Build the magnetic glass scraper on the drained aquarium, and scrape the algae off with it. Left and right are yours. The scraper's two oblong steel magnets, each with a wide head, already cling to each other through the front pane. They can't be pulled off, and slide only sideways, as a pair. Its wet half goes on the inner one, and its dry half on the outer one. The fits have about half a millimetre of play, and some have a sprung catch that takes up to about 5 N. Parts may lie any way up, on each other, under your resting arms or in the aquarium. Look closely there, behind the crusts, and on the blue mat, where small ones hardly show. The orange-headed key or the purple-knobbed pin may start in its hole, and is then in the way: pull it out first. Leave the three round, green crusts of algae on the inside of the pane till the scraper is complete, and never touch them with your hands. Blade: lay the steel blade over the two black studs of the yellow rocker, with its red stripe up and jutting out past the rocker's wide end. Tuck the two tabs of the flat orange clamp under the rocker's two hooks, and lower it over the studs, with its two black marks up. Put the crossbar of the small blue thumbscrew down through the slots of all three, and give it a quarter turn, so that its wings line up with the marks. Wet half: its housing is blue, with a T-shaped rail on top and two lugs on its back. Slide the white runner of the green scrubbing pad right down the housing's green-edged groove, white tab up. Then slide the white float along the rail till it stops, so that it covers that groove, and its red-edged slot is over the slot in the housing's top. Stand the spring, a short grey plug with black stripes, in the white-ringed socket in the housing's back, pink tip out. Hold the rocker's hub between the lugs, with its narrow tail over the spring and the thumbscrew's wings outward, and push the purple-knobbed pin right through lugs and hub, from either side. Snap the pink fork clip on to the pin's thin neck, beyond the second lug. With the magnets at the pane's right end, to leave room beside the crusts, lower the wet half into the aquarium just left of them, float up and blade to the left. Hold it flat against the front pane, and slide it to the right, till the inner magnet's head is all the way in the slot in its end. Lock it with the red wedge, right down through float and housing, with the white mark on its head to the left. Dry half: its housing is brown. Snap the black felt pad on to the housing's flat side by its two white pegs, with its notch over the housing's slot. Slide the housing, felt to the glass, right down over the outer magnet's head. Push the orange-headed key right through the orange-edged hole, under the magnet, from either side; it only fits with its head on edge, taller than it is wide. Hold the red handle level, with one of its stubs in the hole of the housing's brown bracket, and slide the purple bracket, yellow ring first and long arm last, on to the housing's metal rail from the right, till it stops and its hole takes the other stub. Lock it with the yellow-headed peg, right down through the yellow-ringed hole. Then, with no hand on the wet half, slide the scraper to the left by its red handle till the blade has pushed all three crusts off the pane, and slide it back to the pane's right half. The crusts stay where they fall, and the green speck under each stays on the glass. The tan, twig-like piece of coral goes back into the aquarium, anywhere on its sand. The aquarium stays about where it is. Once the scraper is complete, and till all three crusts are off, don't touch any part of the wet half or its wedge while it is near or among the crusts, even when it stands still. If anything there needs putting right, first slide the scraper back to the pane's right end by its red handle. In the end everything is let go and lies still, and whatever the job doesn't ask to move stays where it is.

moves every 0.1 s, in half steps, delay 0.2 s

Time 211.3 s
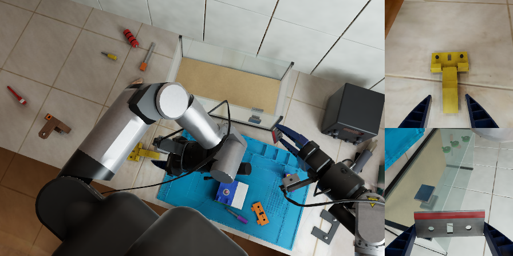C574 R561722311440535572469407520076e586691194 L469759302423562516520500598040e481671314

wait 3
L492514502e498508501
L479540508e491524501
L475546508e489530502
L483524503e494518501
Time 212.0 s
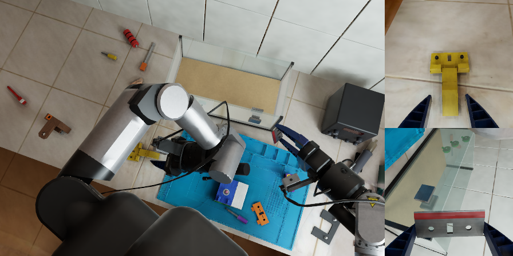C574 R561722311440535572469407520076e586691194 L467762302424563516520499598040e481672314

L496506500
hold
hold
hold
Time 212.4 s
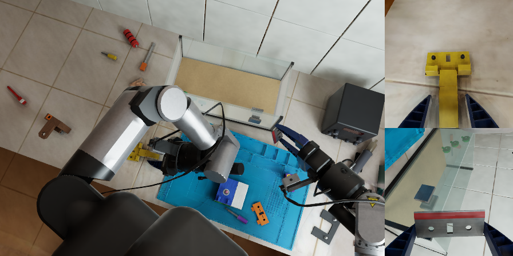C574 R561722311440535572469407520076e586691194 L465765303423562516520500598040e480675314

L500500500500500500460
L500500500500500500460
L500500500500500500475
L500500500500500500481
L500500500500500500481
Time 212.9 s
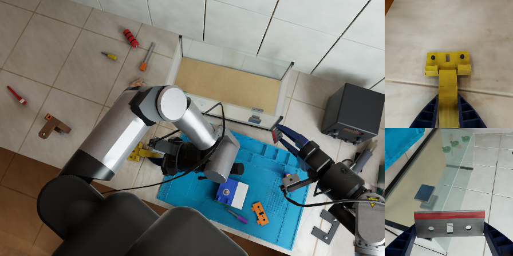C574 R561722311440535572469407520076e586691194 L465765303423562516520500598021e480674315

L500500500500500500481
L500464500
L500428500
L504408502
L503402501e475440520
L504398502e475436517
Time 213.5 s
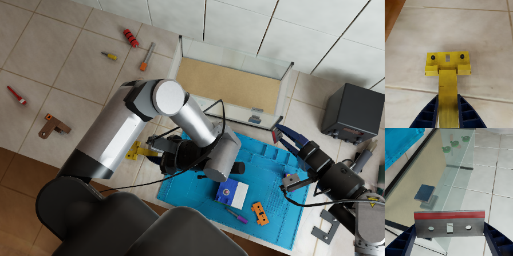C574 R561722311440535572469407520076e586691194 L465754302423562516520500598021e478667317

L503398501
L504396502
L504396502
L503396501e483408487
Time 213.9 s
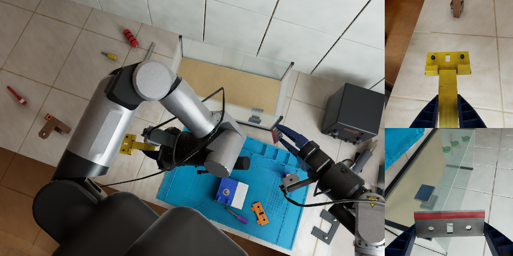C574 R561722311440535572469407520076e586691194 L465732302423562516520500598021e473653319

L503396501e481406481
L503394505
L501396502
L503440501
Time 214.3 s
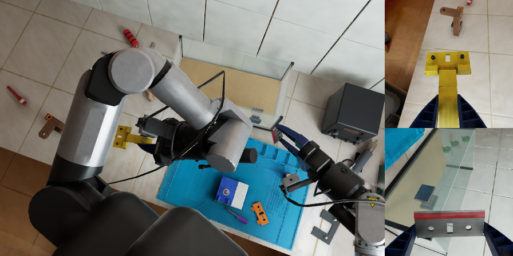C574 R561722311440535572469407520076e586691194 L465711303423561516520500598021e469637317

L502480503
L498498501
hold
hold
